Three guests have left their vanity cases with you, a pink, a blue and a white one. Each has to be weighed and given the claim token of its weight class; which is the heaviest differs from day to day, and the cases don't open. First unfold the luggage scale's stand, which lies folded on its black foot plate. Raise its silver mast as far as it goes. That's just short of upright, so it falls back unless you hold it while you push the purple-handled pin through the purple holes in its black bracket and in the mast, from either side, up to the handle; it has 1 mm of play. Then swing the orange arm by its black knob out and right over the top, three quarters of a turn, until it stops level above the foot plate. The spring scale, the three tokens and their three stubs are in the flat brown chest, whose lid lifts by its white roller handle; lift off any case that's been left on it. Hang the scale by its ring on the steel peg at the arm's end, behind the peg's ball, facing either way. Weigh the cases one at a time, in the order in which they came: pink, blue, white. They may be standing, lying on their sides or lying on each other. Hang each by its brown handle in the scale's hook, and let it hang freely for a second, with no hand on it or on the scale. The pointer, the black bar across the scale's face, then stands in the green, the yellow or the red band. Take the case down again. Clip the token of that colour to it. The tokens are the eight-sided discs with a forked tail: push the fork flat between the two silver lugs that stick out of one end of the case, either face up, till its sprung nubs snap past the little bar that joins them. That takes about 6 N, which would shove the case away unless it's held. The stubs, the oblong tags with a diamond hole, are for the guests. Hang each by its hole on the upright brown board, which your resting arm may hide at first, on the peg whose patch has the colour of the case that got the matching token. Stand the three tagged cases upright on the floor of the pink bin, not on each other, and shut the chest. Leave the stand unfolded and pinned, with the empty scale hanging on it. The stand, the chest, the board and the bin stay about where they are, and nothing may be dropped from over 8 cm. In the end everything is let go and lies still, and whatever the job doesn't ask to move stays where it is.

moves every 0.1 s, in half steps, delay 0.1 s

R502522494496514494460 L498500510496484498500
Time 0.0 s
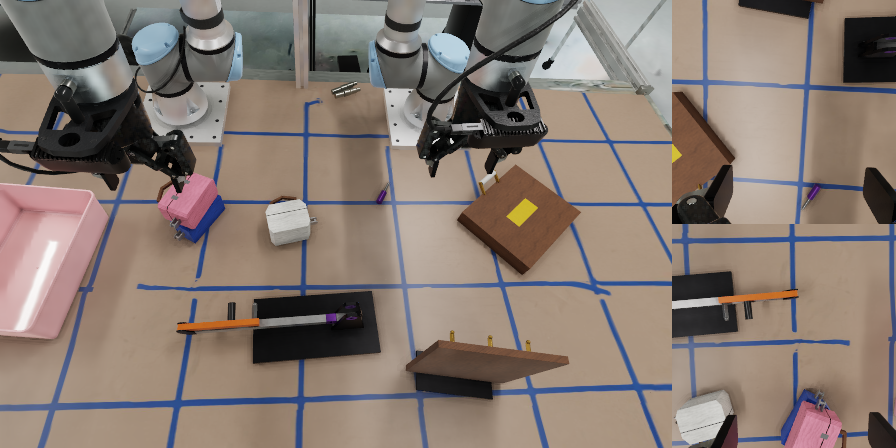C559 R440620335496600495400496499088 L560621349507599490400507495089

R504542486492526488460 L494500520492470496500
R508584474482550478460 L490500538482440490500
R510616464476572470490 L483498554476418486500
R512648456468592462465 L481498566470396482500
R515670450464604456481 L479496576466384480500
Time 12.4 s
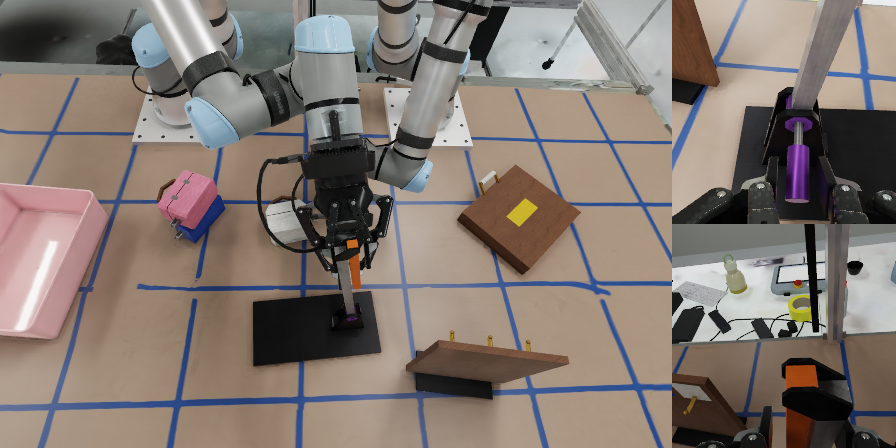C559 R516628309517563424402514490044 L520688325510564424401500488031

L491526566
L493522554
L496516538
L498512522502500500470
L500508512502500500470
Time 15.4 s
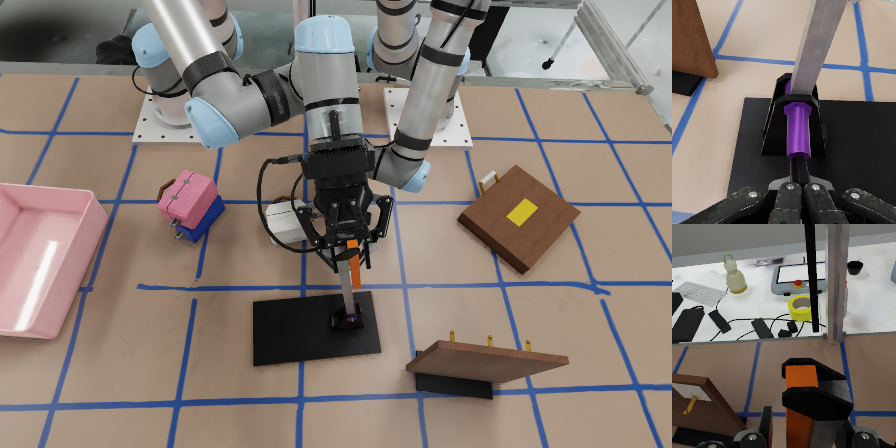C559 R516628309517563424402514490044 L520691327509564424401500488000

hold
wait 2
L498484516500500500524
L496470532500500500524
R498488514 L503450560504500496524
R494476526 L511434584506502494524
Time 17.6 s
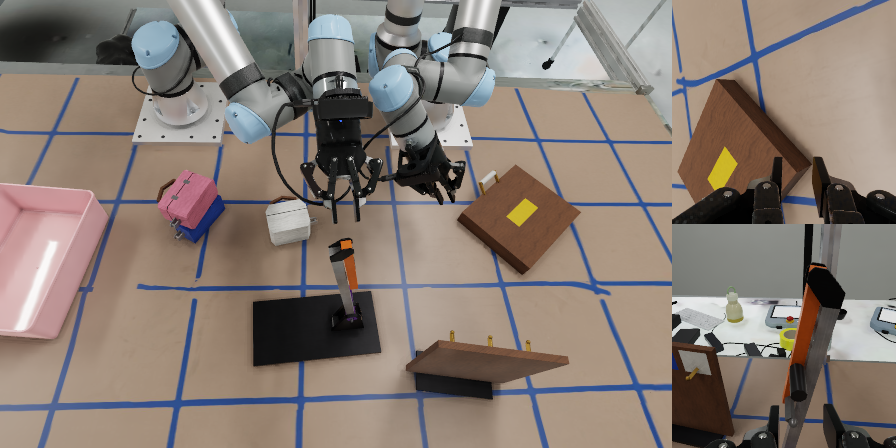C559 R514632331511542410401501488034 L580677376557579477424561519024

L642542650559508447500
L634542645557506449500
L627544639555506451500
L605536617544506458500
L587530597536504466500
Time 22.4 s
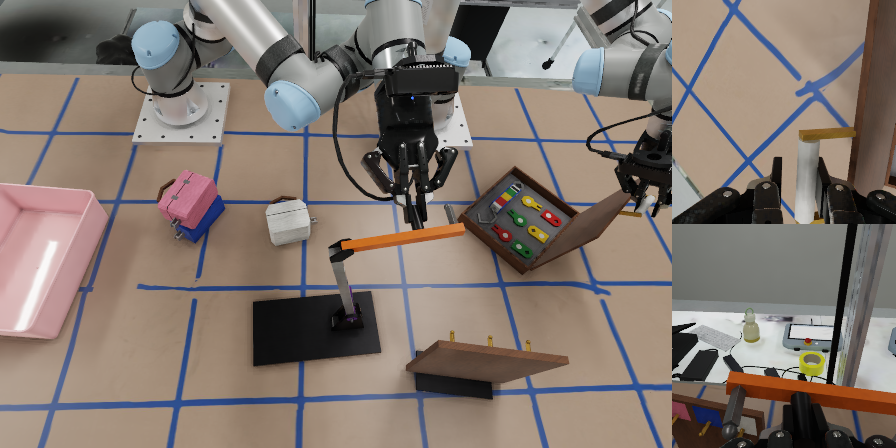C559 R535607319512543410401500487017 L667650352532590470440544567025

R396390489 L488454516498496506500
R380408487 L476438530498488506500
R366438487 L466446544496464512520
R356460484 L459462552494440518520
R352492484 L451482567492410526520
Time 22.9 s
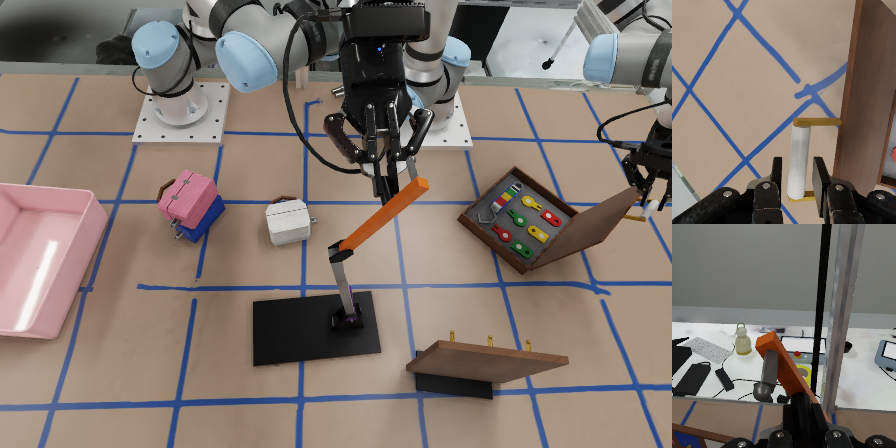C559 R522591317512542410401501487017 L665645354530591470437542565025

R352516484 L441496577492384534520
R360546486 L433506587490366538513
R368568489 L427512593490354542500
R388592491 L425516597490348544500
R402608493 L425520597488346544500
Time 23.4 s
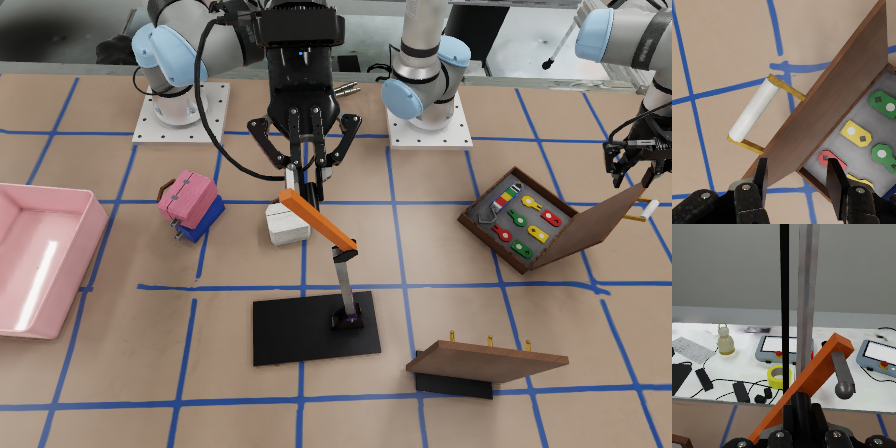C559 R499593314512542410401500487017 L656644366527595483405529512045

R428606495 L427530597488342542500
R450602497 L429538595488340540500
R468588500 L433556591488338536500
R482578500 L437568587490336532500
R490556502 L441588583492334526500
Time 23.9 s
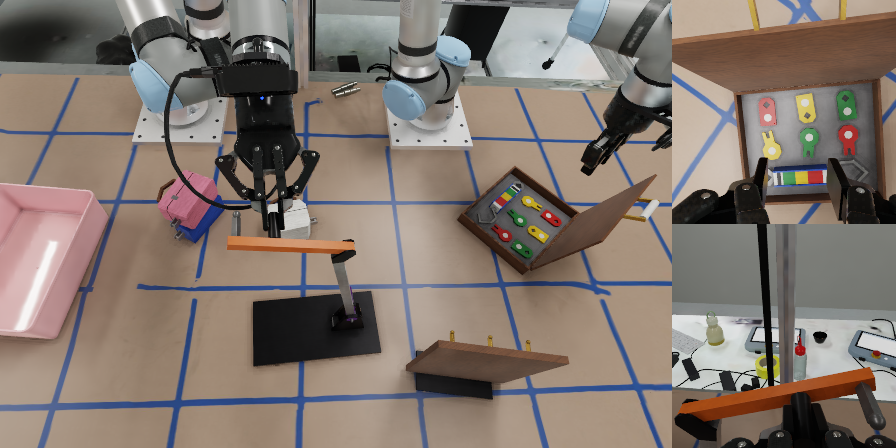C559 R488608313512542410401500487017 L645649380514599494424507436045

R494536502 L445602579492332524500
R498520502500502500519 L451620575494332518500
R498512502500502500519 L455632572496330516500
R500506502500500500519 L459636568498336512500
R500504502500500500519 L463636564498342512500
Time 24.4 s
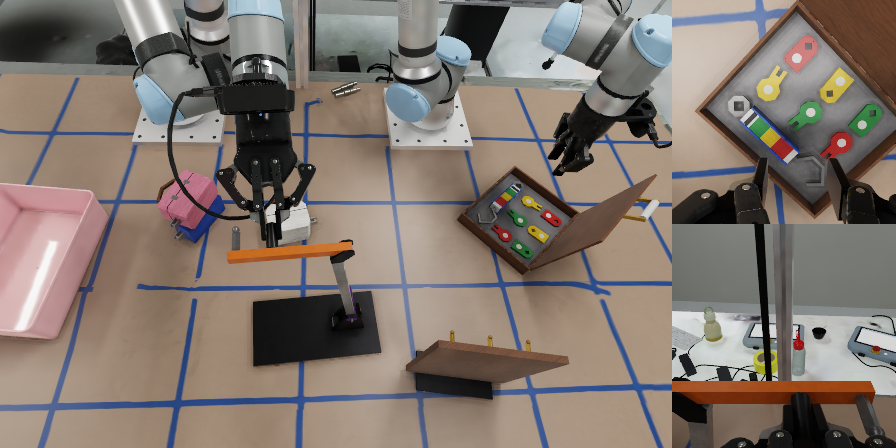C559 R487613313511542410401500488018 L637665392505600499500499400045

R500502502500500500516 L469616554500368510500
L476596544500390508500
L484566530500426506500
L490542518500454504500
L494522510500474502500
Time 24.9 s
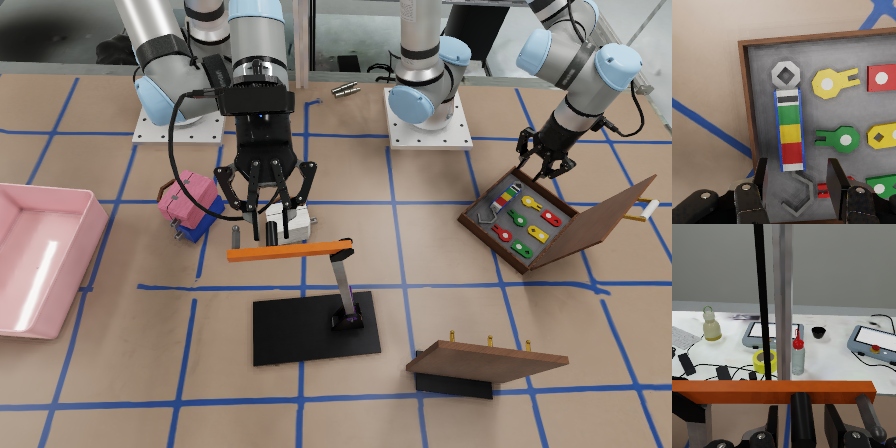C559 R487614313511542410401500488035 L633680399501600500559500419045

L498512504500488500500
L500506502500494500500
hold
hold
hold
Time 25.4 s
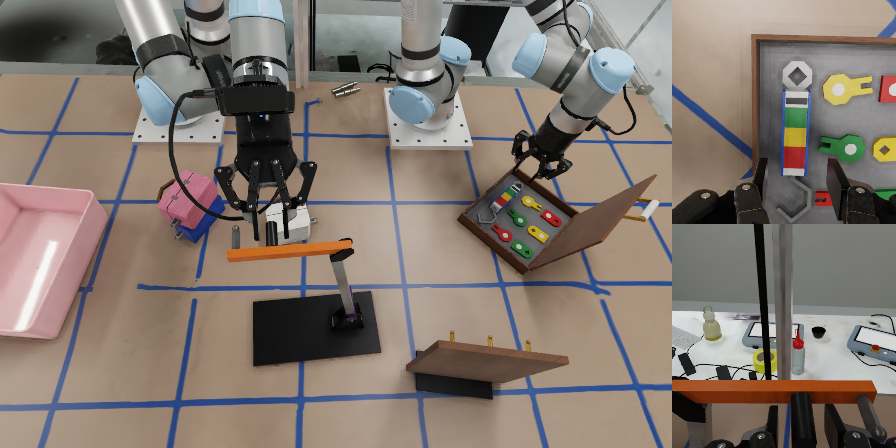C559 R487614313511542410401500488035 L632683400500600500567500426045

hold
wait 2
R498490520
R496480540
R487470576502502500500
R479466606506506498500
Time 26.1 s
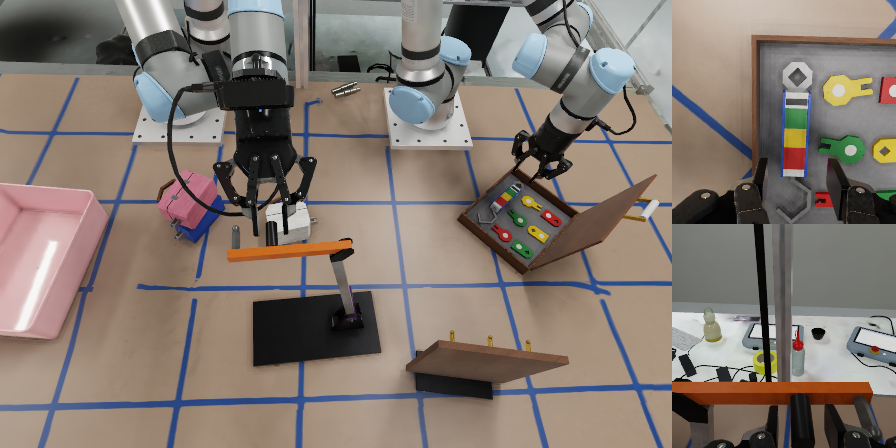C559 R487612314511542410401500488035 L632683400500600500567500426045

R457492616518520494540
R437520617530534488540
R413562611544552482540
R395592605556566479540
R381614601564576475540
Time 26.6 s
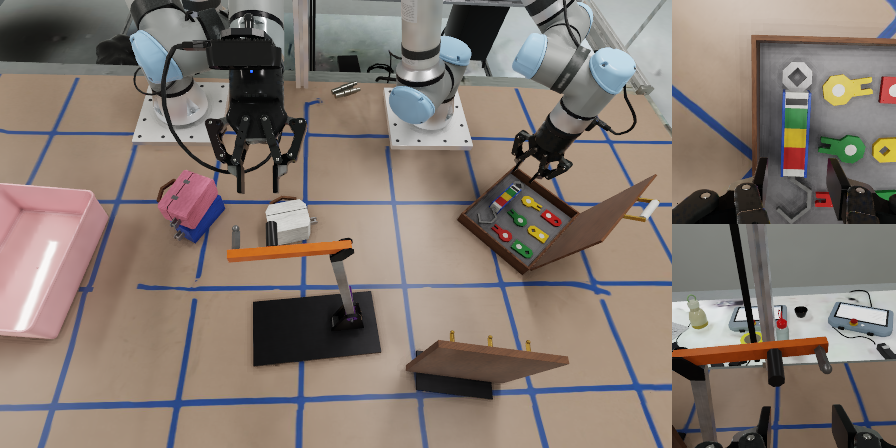C559 R482611329505549413400504497046 L632683400500600500567500426045

R373626599568582473527
R369632601570586471513
R365630601570588469513
R363626603568590463507
R361624607566592457500
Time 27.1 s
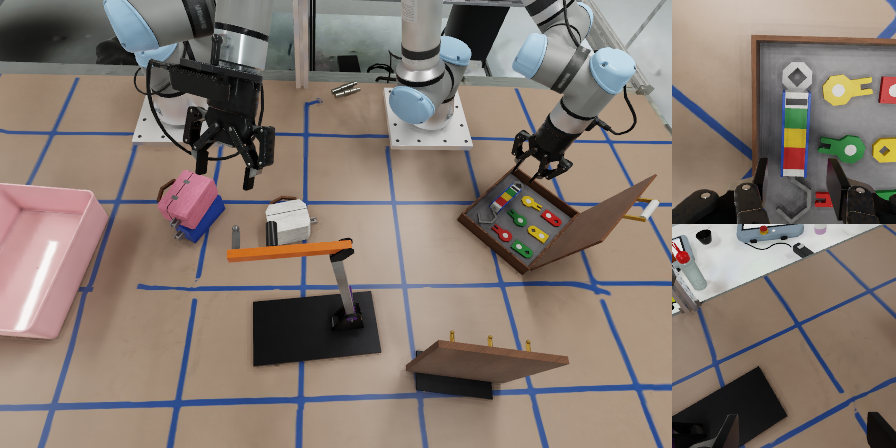C559 R464629343483577438409512540087 L632683400500600500567500426045

R359616608563594447500
R357610612559596439500
R357602614551598431500
R359592614543600424500
R361582611533600418500
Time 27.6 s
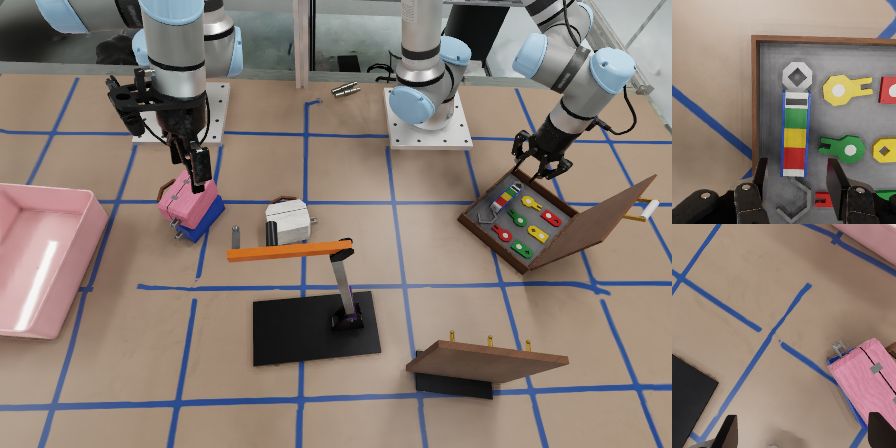C559 R440647361488597479446512584088 L632683400500600500567500426045

R363572609527600416500
R367564603521600414500
R369558601517600414500
R383558589513592420500
R395558579509584426500
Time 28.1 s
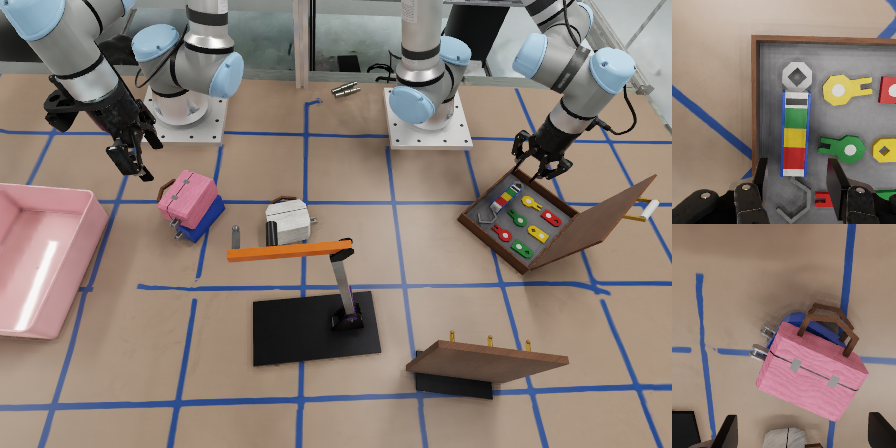C559 R418658377523597491500509600088 L632683400500600500567500426045

R429578555505564444500
R458598536502548458500
R484600518502530474500
R500598508500516484500
R504574502500508492500
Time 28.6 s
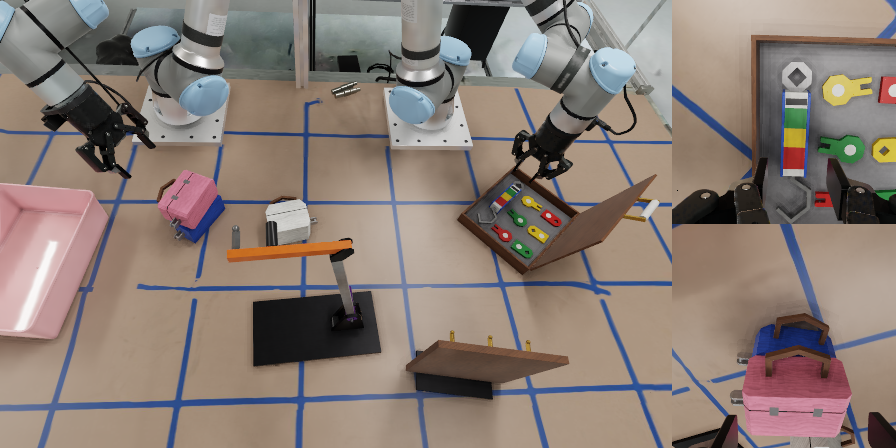C559 R407670385545588483533501594088 L632683400500600500567500426045

R506550502
R504528502
R504516502
R502508502
R502506500
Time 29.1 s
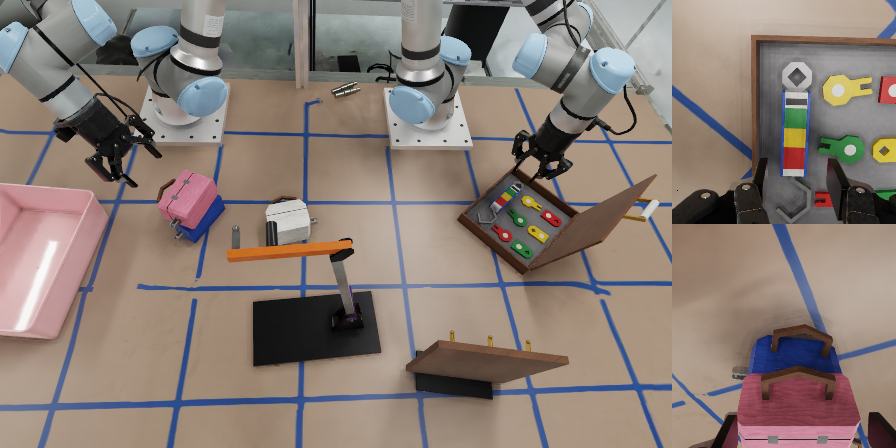C559 R408677385546587482536501593088 L632683400500600500567500426045

hold
hold
hold
hold
hold
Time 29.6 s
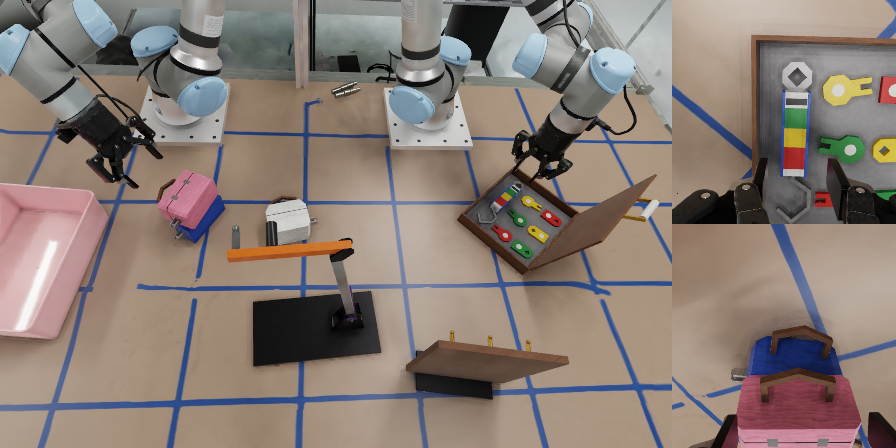C559 R408678385547586482536500593088 L632683400500600500567500426045

hold
L502518502
L506538504
L512570508
L518596512
L516602512
L514600512
L510590510
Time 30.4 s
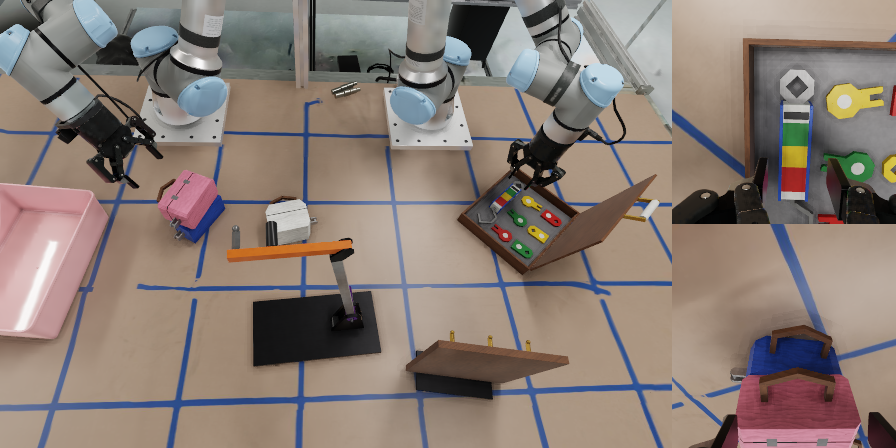C559 R408678385547586482536500593088 L634693401500600500567500426045

L506580506
L504572504
L502566502
L502548502
L502532502
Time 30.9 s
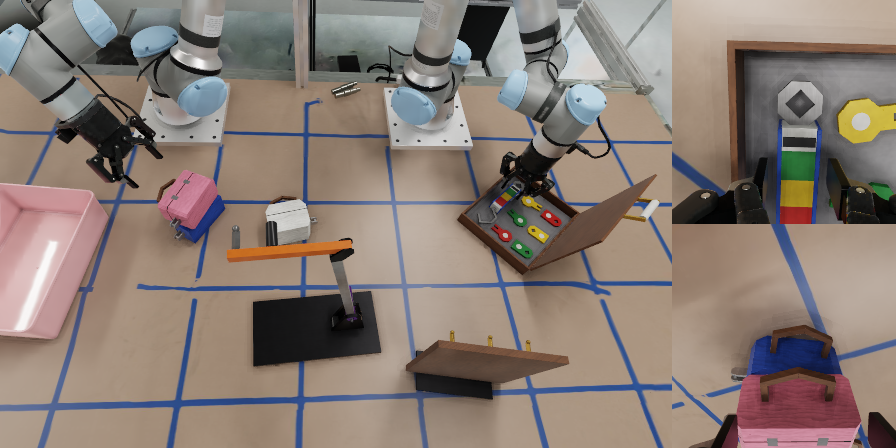C559 R408678385547586482536500593088 L635704402500600500567500426045

L502518502
L500510502
L500504500500500500460
L500502500500500500460
L500500500500500500460
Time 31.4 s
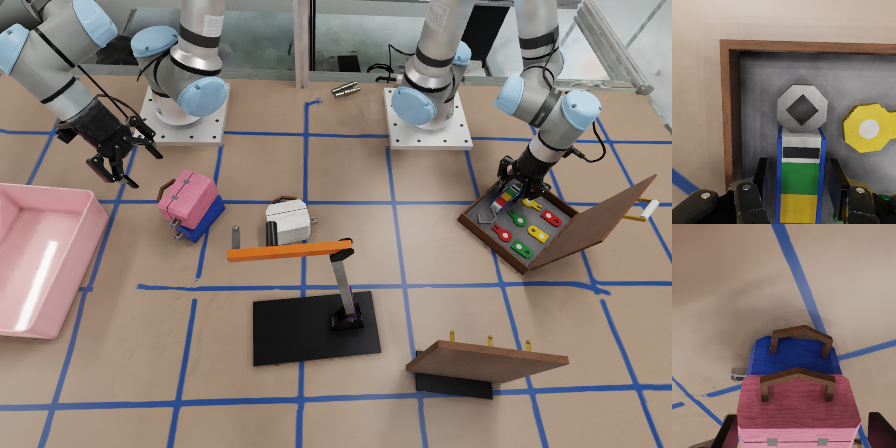C559 R408678385547586482536500593088 L635708402500600500567500426045

hold
L500498500500500500464
L500498500500500500469
L500498500500500500469
L500498500500500500469
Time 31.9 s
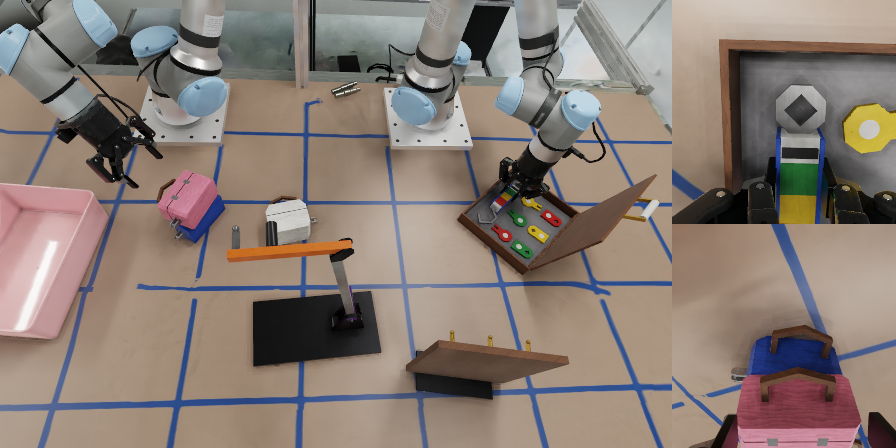C559 R408678385547586482536500593088 L635708402500600500567500426031

hold
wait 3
R500476500
R500452500
R504410500500496502500
R506376498498494504500
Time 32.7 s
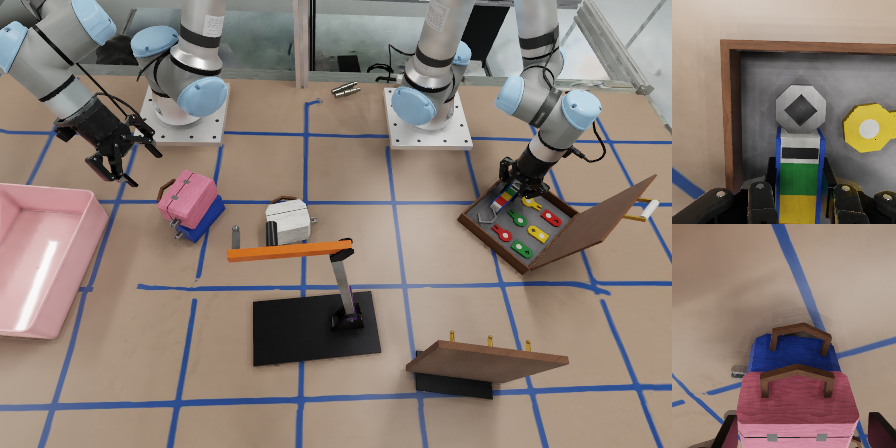C559 R408677385547586482536500593088 L635708402500600500567500426031

R522372496494476516467 L500478500
R538376492488458526468 L500454500
R562398489480432542467 L494412498500506500490
R582418483473410554490 L490376496500512500490
R596432479469394564477 L464364482498542498490
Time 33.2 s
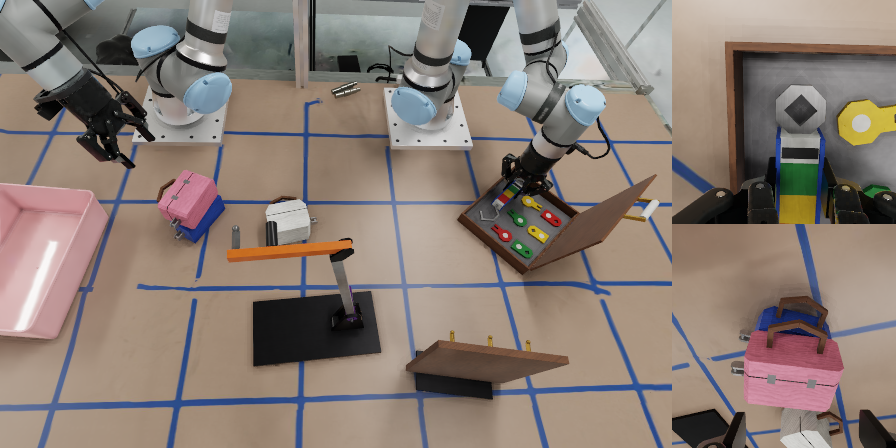C559 R412659384541590485520507598070 L635703402500600500567500425031

R606440475465384570494 L438364467498570496490
R610446471463380572500 L411376453498604492490
R614448469461378574500 L389388441496630490490
R618450467455378572500 L375396433496648488490
R622452465449380569500 L369402429496656488490
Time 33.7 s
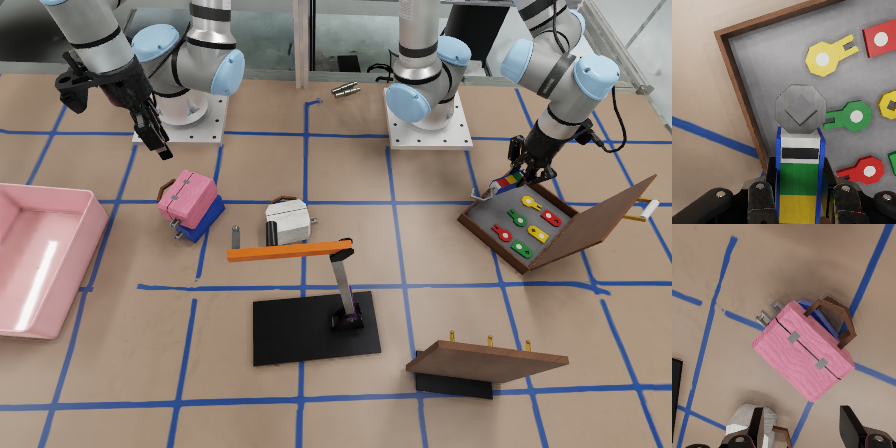C559 R427650381515598486457519588056 L626684396503600498533498406031

R626454463441382561500 L363404427496662488490
R630458461435382555500 L361408426494662486490
R632466461430386543500 L359410426492664488490
R632472463428388533500 L357412426488662488490
R630480463426394519500 L355416426484660492490
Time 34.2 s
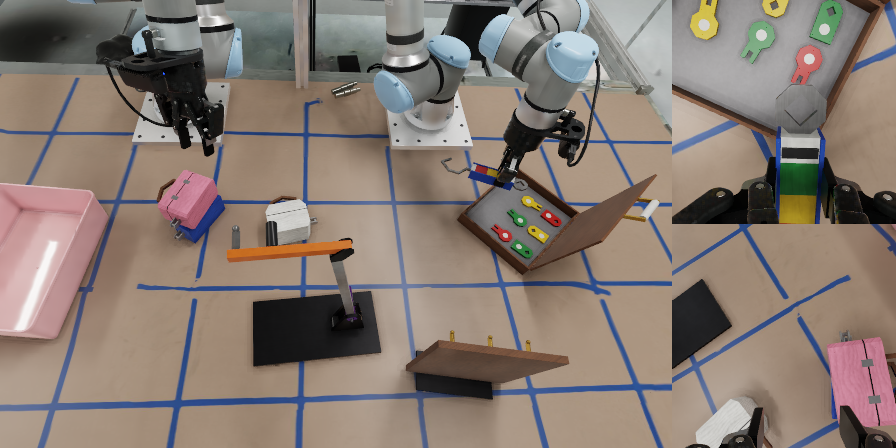C559 R446644375501591459410518539056 L606670385505600492452495413031

R628486465424400509500 L353420428480660494490
R624492467424406497500 L351424430476658500490
R620496469422410489500 L349428432472656504490
R616498471422412483500 L349434434470652510490
R612498471424414479500 L349438438468648516490
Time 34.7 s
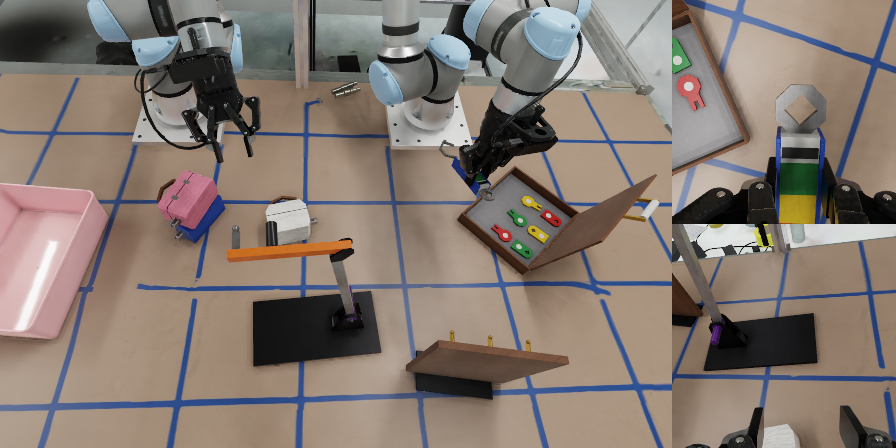C559 R465642369527570434404519481056 L584658374495598480403491478031

R610498473424416477500 L349444440466644522490
R608498475424416475500 L349448444466640526490
R604498479426420475500 L349452446464636530490
R598500483430422477500 L351456448464634534490
R582502489440436481500 L351458448464632536490
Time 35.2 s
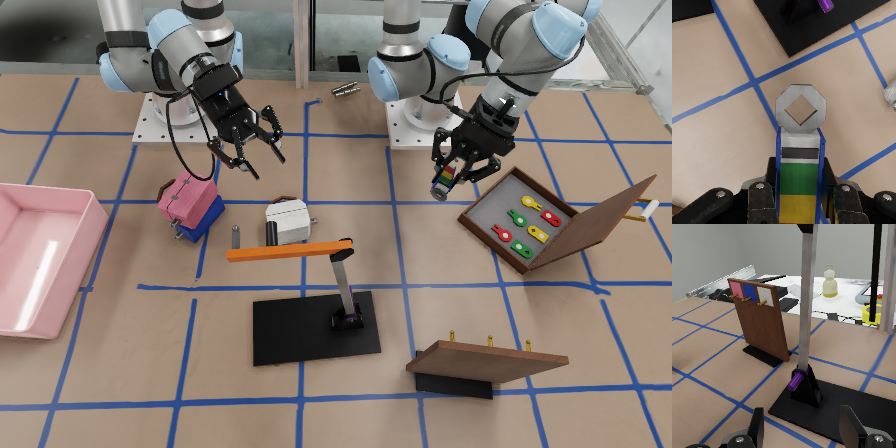C559 R482642363564537433425514436056 L562649365467592477416483552031

R566504491452446485500 L353458450464632538490
R544506494466464490500 L353458452464630540490
R526506498480478494500 L352460454464628542490
R514504498488488496500 L354462460467622550490
R508502500494494498500 L354464464471614558490
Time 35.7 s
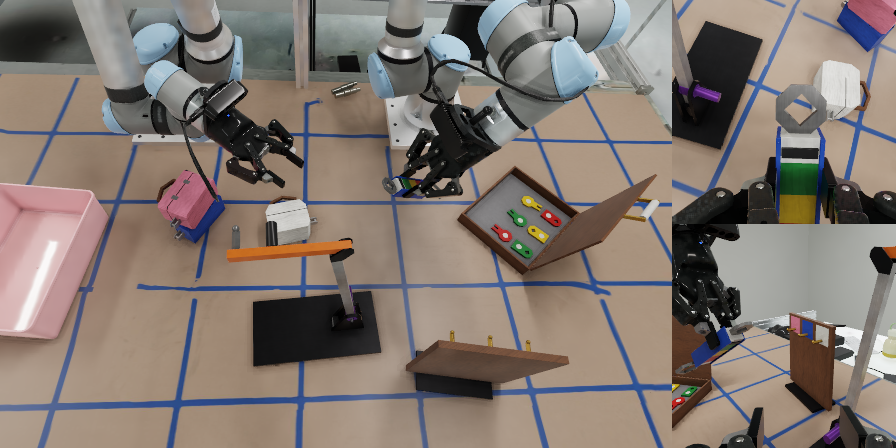C559 R492642362582517445444501417056 L540643357439579494473486595031

L360466474483602566490
L364470483493590574490
L372472493505576580490
L380476499517564584490
L390478503523552582490
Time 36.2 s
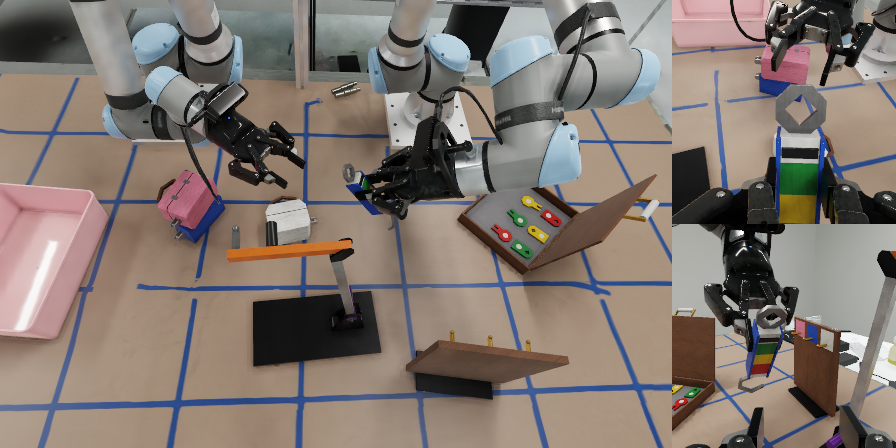C559 R492642362583515447446500416056 L521638354422559523525494597031

L400480505527544580490
L418484505525534566490
L434486505523528554490
L454492504518518536490
L472494502512512524490
